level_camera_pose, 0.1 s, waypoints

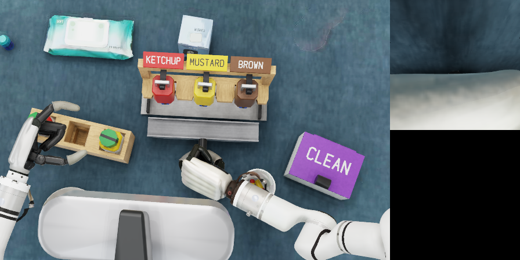R 16 1077 149, -1 86 51, -100 -4 6, 17, tips -16 98 114, -34 119 142, -32 81 87, -42 81 67, -56 83 55. L -224 903 163, 98 -6 17, -17 -11 98, 76, tips -2 80 134, 11 150 146, 18 80 84, 35 78 77, 50 82 63. Camera 1124, 0 98 18, 100 0 0
R504769287499586551400496506017t500500500i500500500m500500500r500500500l500500500 L444726291598494517483489598076t500500500i500500500m500500500r500500500l500500500

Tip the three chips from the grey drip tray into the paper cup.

R504772289502586550400498507000i500499500 L444726291598494517483489598081t500501499i500499500
